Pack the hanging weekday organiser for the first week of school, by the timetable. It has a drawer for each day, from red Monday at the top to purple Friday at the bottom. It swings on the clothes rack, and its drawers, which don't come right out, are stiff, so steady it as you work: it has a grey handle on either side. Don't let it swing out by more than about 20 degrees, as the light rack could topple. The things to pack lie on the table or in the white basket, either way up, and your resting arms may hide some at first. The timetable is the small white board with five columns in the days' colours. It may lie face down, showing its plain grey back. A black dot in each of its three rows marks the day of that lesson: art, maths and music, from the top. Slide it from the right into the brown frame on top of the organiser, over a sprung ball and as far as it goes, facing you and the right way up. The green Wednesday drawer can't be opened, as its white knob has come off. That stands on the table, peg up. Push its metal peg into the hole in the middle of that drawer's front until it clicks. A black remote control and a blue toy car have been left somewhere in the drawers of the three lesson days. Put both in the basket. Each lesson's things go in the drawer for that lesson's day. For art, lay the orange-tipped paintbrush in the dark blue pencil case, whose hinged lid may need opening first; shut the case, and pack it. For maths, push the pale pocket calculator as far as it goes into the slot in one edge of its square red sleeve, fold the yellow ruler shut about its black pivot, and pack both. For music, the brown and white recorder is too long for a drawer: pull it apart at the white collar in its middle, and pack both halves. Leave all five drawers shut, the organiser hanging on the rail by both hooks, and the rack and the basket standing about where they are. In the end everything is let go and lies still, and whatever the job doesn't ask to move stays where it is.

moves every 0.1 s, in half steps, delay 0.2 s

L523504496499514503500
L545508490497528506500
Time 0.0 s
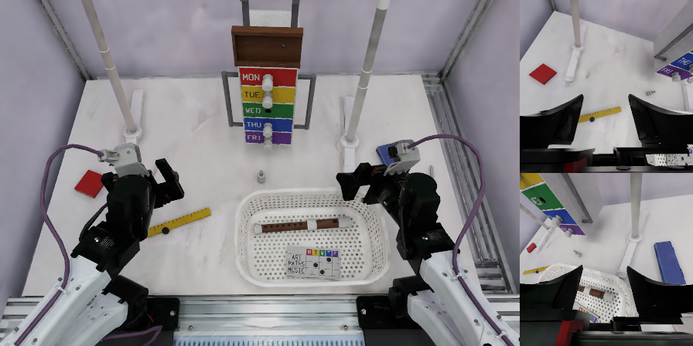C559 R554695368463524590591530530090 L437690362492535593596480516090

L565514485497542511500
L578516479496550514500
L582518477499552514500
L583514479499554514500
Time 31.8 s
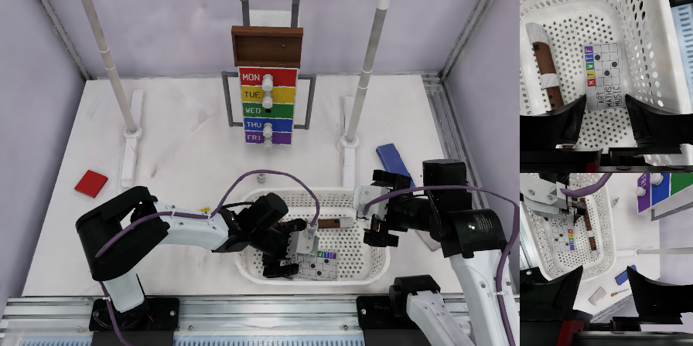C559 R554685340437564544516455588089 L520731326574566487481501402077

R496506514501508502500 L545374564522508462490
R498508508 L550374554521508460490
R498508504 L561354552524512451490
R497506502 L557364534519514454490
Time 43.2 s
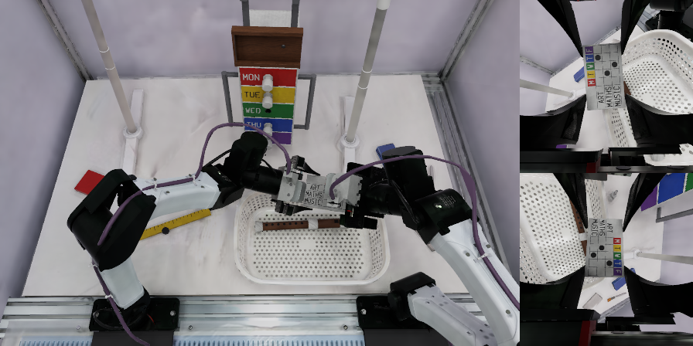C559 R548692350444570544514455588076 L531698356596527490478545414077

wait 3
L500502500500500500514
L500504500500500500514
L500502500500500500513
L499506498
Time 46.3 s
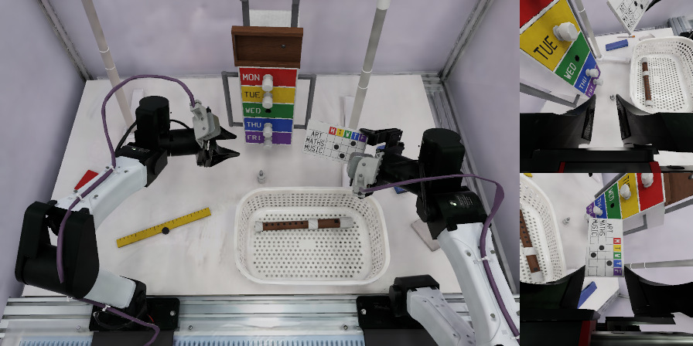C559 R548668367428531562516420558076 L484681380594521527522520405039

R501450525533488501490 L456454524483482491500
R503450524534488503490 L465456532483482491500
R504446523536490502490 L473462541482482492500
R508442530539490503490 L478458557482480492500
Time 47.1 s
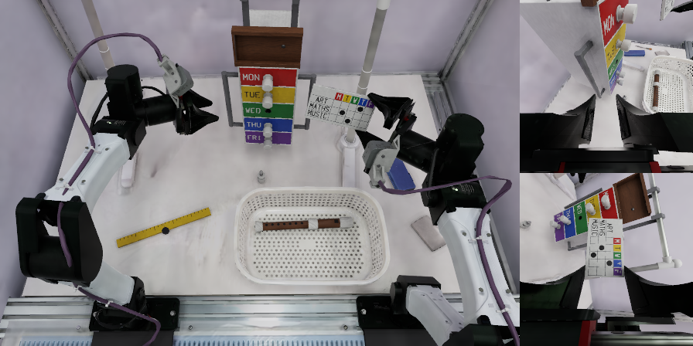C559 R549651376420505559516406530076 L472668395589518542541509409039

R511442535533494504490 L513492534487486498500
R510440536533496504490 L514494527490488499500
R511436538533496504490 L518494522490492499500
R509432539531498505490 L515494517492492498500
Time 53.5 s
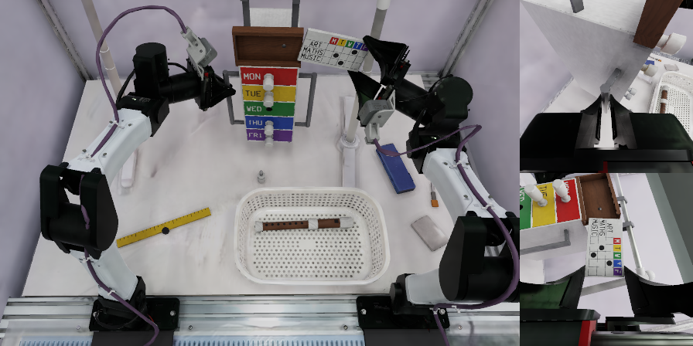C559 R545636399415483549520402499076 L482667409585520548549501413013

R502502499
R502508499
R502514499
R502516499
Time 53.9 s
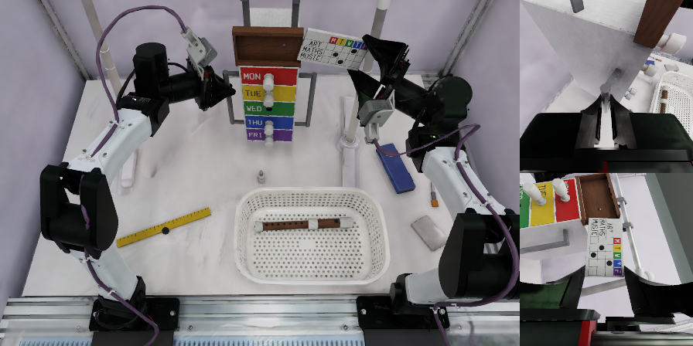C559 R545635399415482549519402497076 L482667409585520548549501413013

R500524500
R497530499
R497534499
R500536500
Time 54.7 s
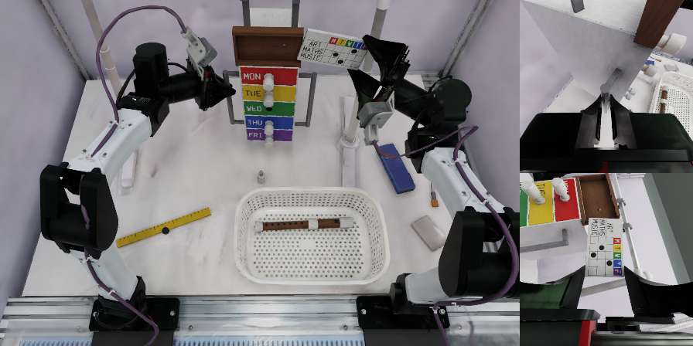C559 R545635399414481548519402495076 L482667409585520548549500413013

R501528502
R501526502
R501516502
R500508500
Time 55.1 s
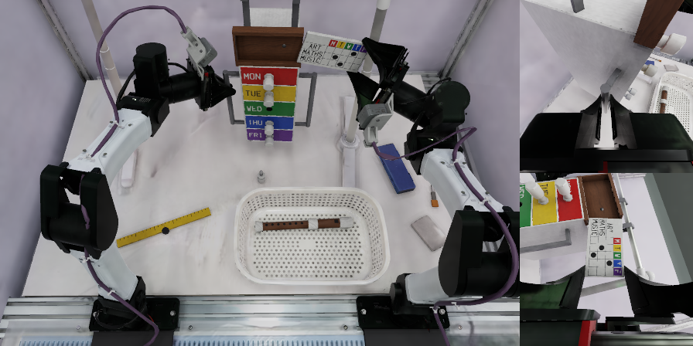C559 R545637399415481548519402496076 L482667409585520548549500413013

R500508500
R500508500
R500508500
R500506500
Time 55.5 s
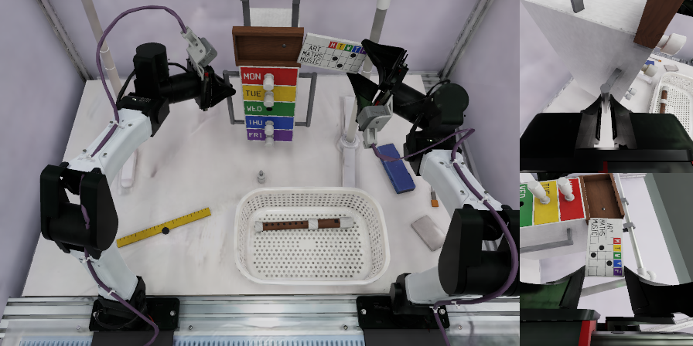C559 R545638399415481548519402495076 L482667409585520548549500413013

R500506500
R500506500
R500506500
R500506500
R498506501
R494506501495500496490
R490506503494500494490
R488500503496500489490
R484492500495498484490
R480488502494498482490
R479486501493498481490
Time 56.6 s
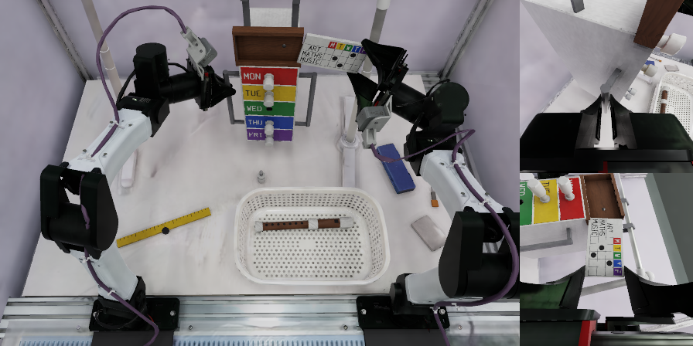C559 R545637399415482549517402494076 L482667410585520549550500413013

R480486498493498481490
R480490498494496482490
R484494496495496487490
R486500496495496491490
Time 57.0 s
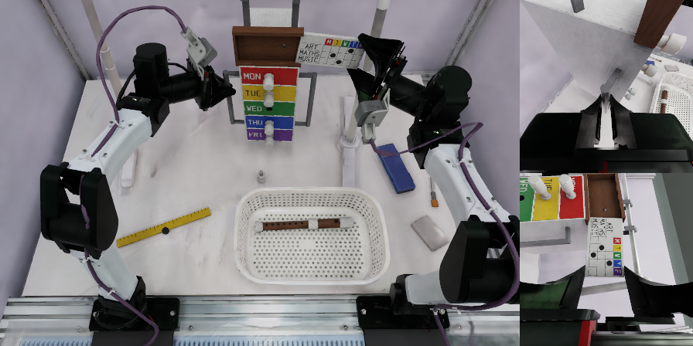C559 R544635400414490550509401495076 L482667410585520549550500413013

R488502495495496496490
R488500495496496498490
R488502495495496499490
R488502495495496499490
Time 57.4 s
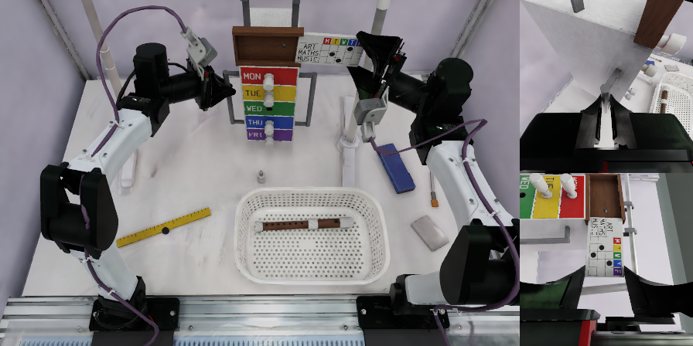C559 R543634400414493550505400494076 L482667410585520549550500413013

R489502497495496499490
R491502496
R494504497
R496504498
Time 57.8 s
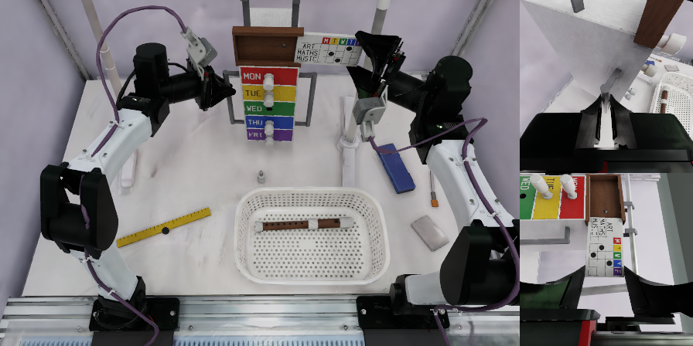C559 R543634400414494550504400495076 L482667410585520549550500413013

R496504498
R496504498
R496504498
R496504498
R496504498
R496504498
R498504497
R498504497
R499504498
R492500498497500495490
R483496498497502490490
R464488498497502488490
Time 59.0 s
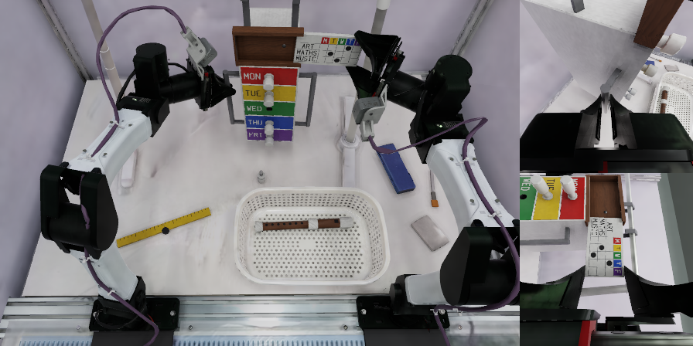C559 R542634400413494550504400496076 L482667410585520549550500413013

R452484498500502488490
R446488499502502492490
R451490503504504495490
R456490508
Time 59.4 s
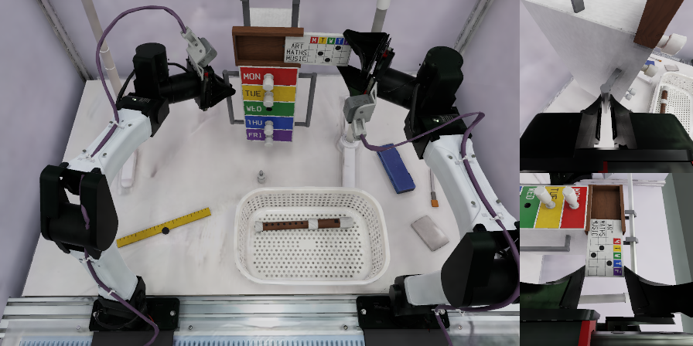C559 R536633399413500548499400498076 L482667409585520549550500413013

R468490509
R470492508503502501490
R470492508
R470494508
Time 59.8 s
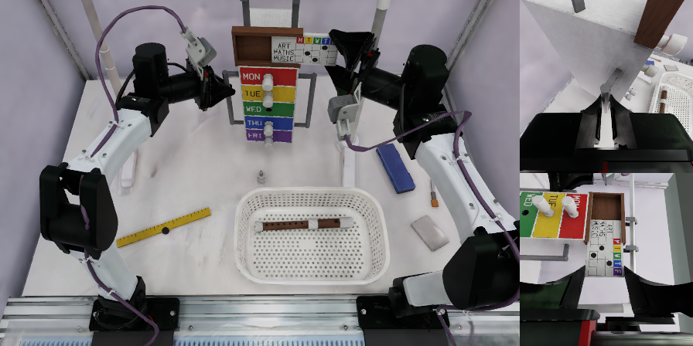C559 R530632398413501550497400497076 L482667409585520548550500413013

R470494508
R472496507
R472496507
R475496508
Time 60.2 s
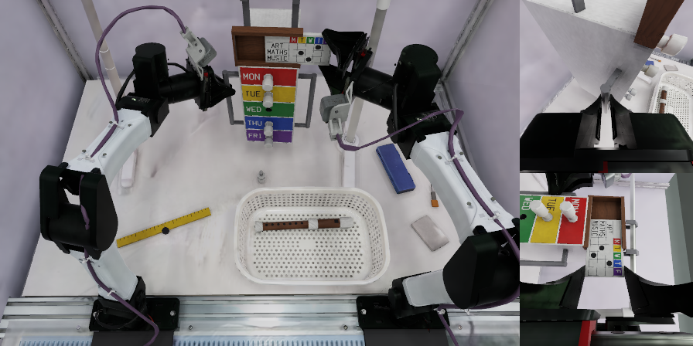C559 R528632399414501550497400497076 L482667409585520548549500413013

R479496508
R485496506
R490496506
R492496507
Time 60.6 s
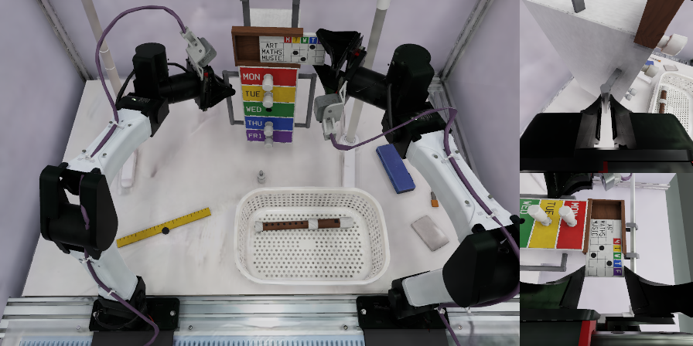C559 R525632399414501550497400498076 L482667409585520548549500413013

R492496507
R496496505
R500496504
R505496504
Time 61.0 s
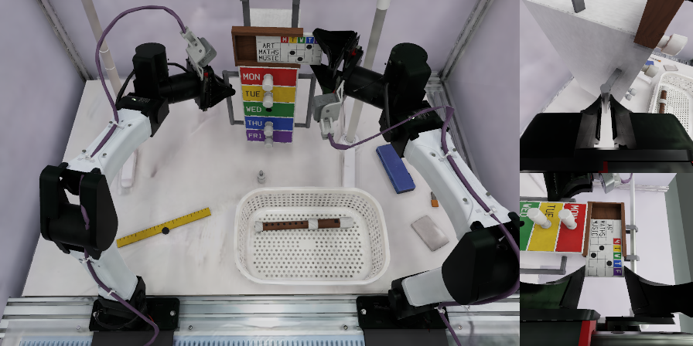C559 R523632399413501549497400498076 L482667409585520548549500413013

R505496504
R505496504
R505496504
R504496502
R504496502
R504496502
R504496502
R504496502501502502514
R504496502501502502514
R504496502501502502514
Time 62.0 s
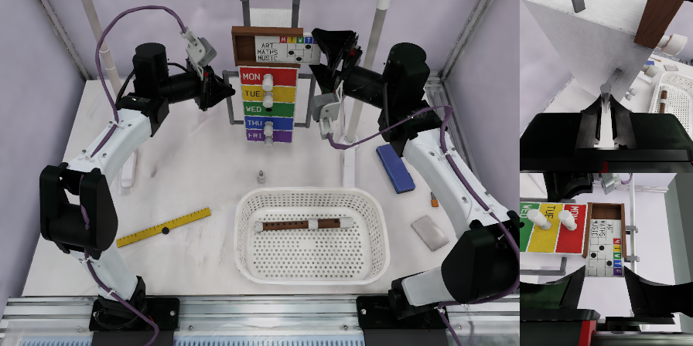C559 R523632399413501549497400497076 L482667409585520549550500413013

R507488500
R508484498506502503500
R508484498506502503500
R508484498505502501500
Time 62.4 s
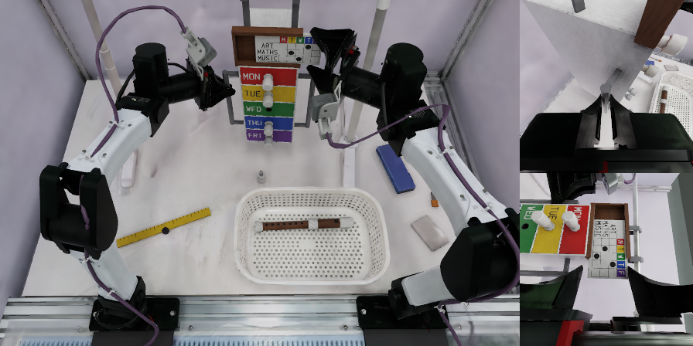C559 R522634400412502548497400500089 L482667409585520549550500413013

R523484500507508500500
R536486502507514500500
R543486502507516500500
R548486502505518501500
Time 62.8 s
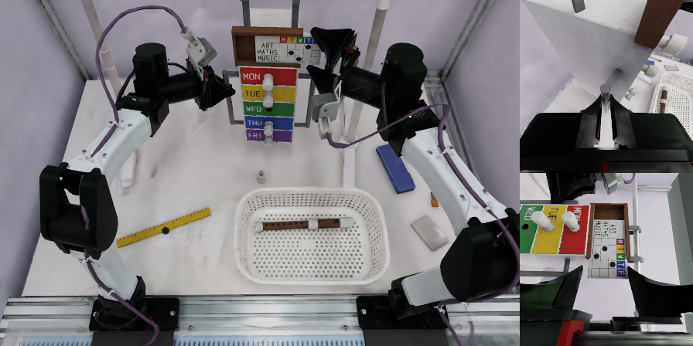C559 R523634400413502548498400500089 L482667409585520549550500413013

R536486502505516501500
R530486503505530501500
R528488504505544501500
R530486503505556501500
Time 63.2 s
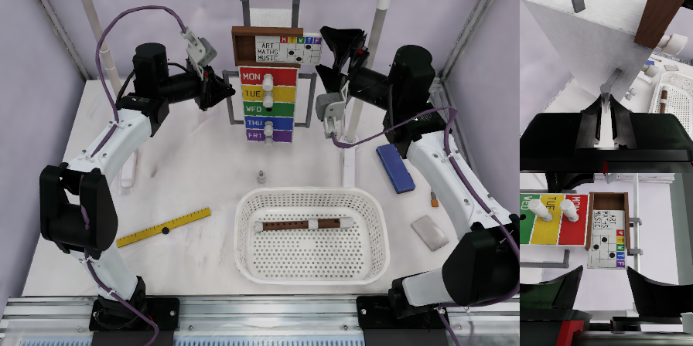C559 R527634401415502553498400500089 L482667409585520549550500413013

R530484503504562502500
R533486504504564502500
R539492507502566503500
R535500505499564503500
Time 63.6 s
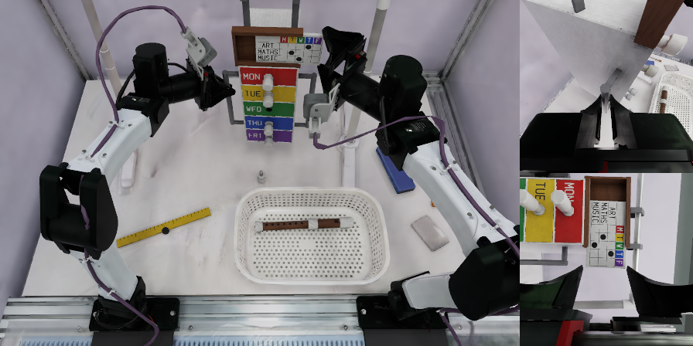C559 R528633400427500569498400498089 L482667409585520549550500413013

R532498502499560503500
R533494501501554502500
R536494502501552502500
R536494506501540502500
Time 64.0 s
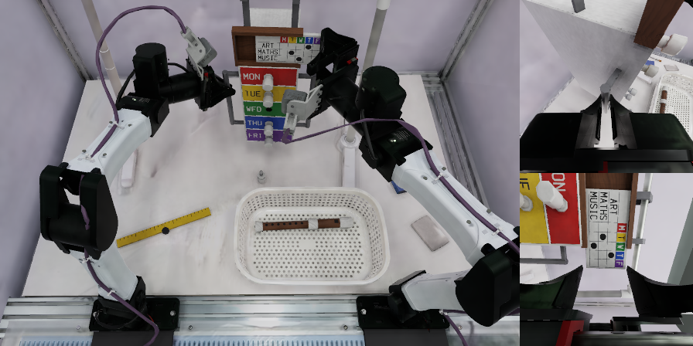C559 R527633400445501584498400499089 L482667409585520549550500413013

R532494507503528501500
R525494506503518501500
R517492506503512501500
R512494505503510501500
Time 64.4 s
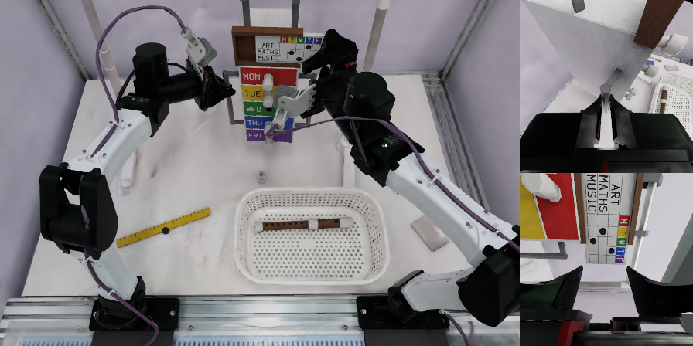C559 R530633399458501591498400500089 L482667409585520549550500413013

R509492504503508501500
R506492503503506501500
R502494503
R498492501
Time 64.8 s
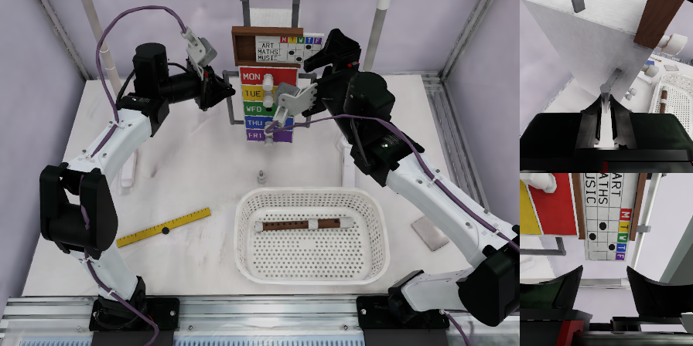C559 R531633400462501592498400500089 L482667409585520549550500413013

R497492499
R497490499
R497490499
R499490498
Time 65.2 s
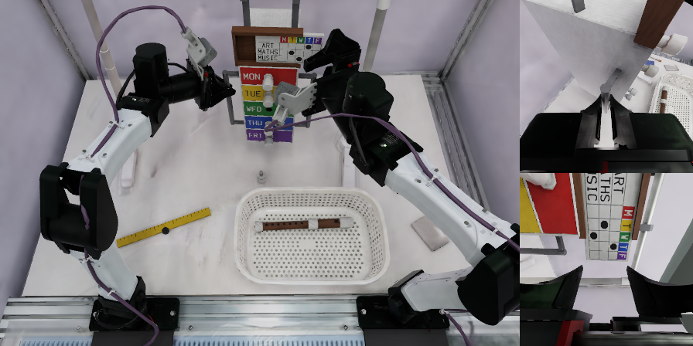C559 R532633400463501593498400500089 L482667409585520549550500413013

R499494498
R499494498
R499496498
R499496498
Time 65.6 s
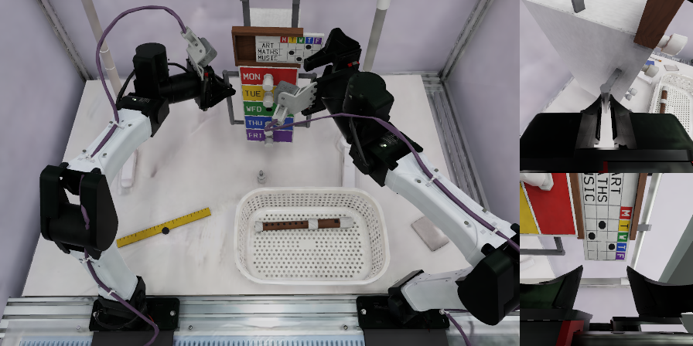C559 R532633400463500593498400499089 L482667409585520549550500413013

R499496498
R499496498
R500496500
R500496500
R499496498
R499496498
R500496500
R500496500500498500460
R500496500500498500460
R500498500500500500460
R500502500500500500471
R500504500499500498475
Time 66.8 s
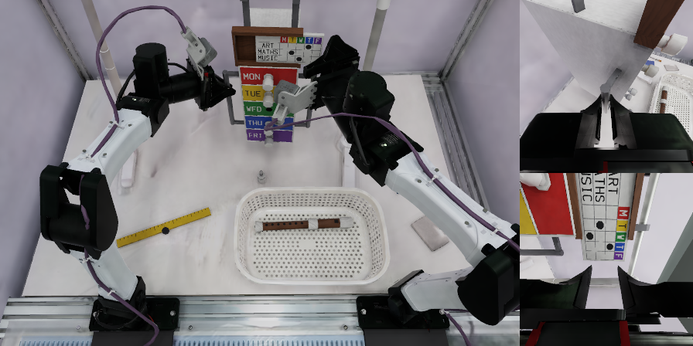C559 R532632400463499593498400499049 L482667409585520549550500413013

R500504500499500498487
hold
hold
hold
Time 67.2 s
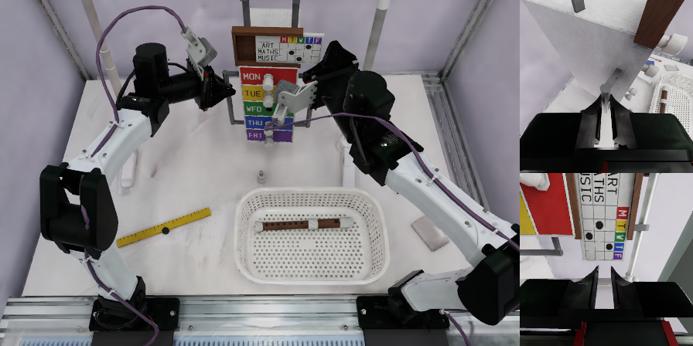C559 R532632400463499593498400498022 L482667409585520549550500413013

R487500501
R472498503500502500500
R455498503500500500500
R449504504
R469508507
R471506506499500498500 L503500498498502501490
R470506504 L505500497500504500490
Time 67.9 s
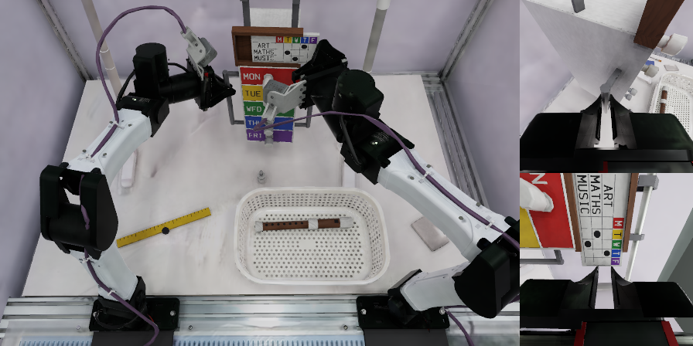C559 R526631400462499592498400498022 L482667409585520549550500413013

R465504504 L508498493
R469504502 L508500493
R472504503 L508498493
R475504501 L508498493
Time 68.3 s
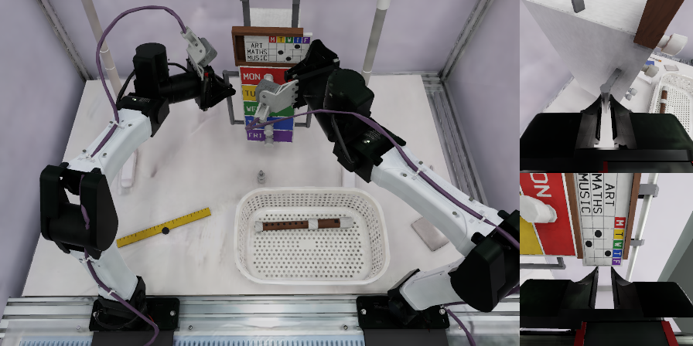C559 R523631400462500593497400499022 L482667409585520549550500413013

R470504501500498500500 L508498493
R469504502 L508498493
R469504502 L506498494
R476504503 L506500494
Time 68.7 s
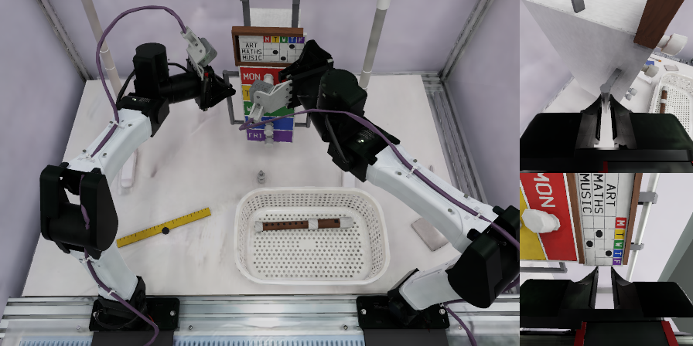C559 R520632400462500593497400499022 L482667409585520549550500413013

R482504501 L506498494
R484502500 L506498494
R484502500 L506500494
R484502500 L506498494
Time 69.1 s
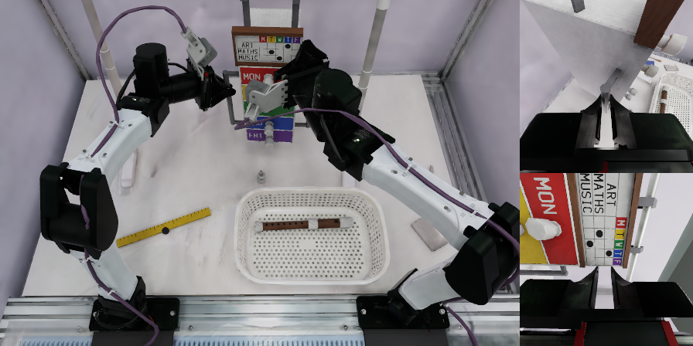C559 R519632401462500593497400499022 L482667409585520548549500413013

R484504500 L504498495
R484504500 L504498495
R484504500500494500500 L505498497
R486504499500492500500 L503498498
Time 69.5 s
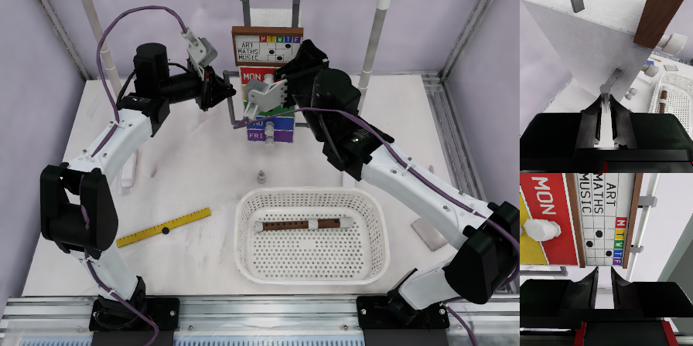C559 R519632401464500593497400499022 L482667409585520548549500413013

R485504497500492500500 L503496498
R485504497500492500500 L503496498
R485504497500492500500 L503496498
R487504498500492500500 L503496498
R487504498500492500500 L503496498
R487504498500492500500 L503496498
R487504498500492500500 L503496498
R487504498500492500500 L503496498
R502506487498494501500 L503496498500502500526
R516510476 L503496498500502500526
R528516465495496503500 L486494492500502500524
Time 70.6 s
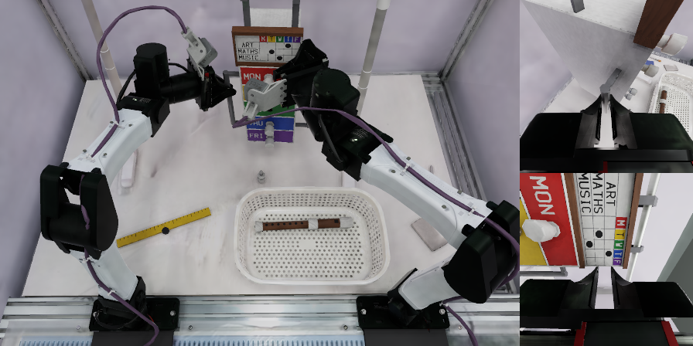C559 R519632401464499593497400498022 L483667409585520548549500413013

R544520456493498504500 L454472501508494498500
R563540458483508510500 L436454505514488496500
R593554464473520518500 L422448509520484498500
R593552477473526518500 L426440516524480497500
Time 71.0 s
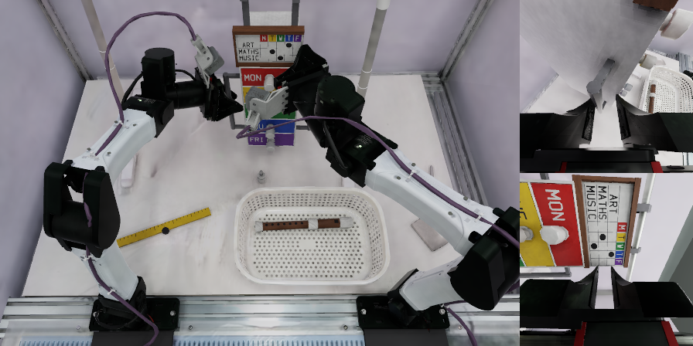C559 R517633397457499590498400498022 L486673403589525538541491409038

R604564483468532521500 L423428520528480497500
R612576490465536523500 L424422524532478500500
R608576494466536520500 L427422527532478500500
R613582491464538521540 L426424528532476500500
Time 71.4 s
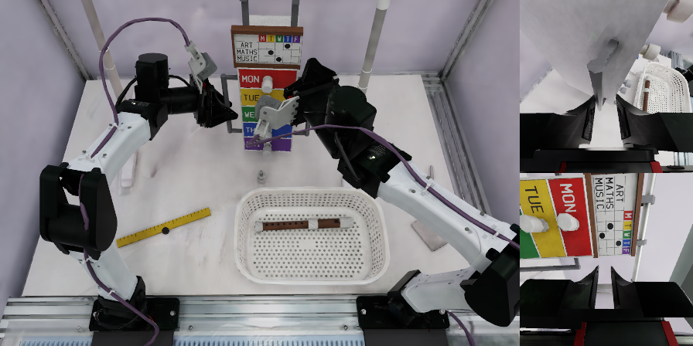C559 R522637392457504590506400507022 L482675400590526534539486409038

R614582489464540526540 L426426528531478501500
R607574488468538521540 L431430529531478501500
R612580490465538523515 L430432532532476502500
R612582490464540526511 L430432534533476501500
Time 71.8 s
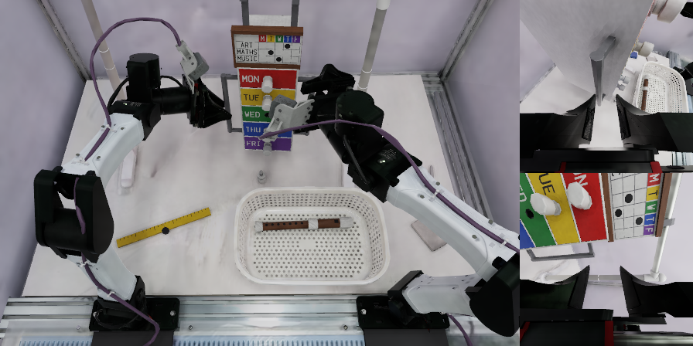C559 R530646392463514592516404521063 L479674399591525534538486409038

R601572489470536520500 L434432537534476503500
R599578486468536521500 L432434538534476503500
R598580484467534522500 L435434539533476504500
R607588485464538526500 L436434538533476504500
